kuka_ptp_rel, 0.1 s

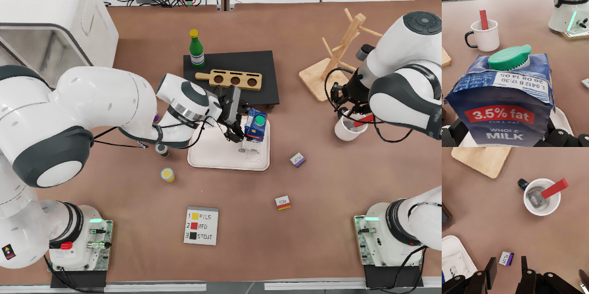R joints 28 -34 2 -154 3 121 60, 308 -335 263, 0 0 -100, -49 -87 0, 36. L joints -63 26 8 -120 -104 141 136, 318 -76 122, -16 -79 -60, -98 19 0, 88. Camera -96 26 1037, 35 1 -94, -1 -100 -2

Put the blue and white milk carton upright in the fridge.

L: PTP_REL {A1 0.06, A2 -0.04, A3 -0.03, A4 -0.05, A5 0.00, A6 0.00, A7 0.03}
L: GRIP(87.5)
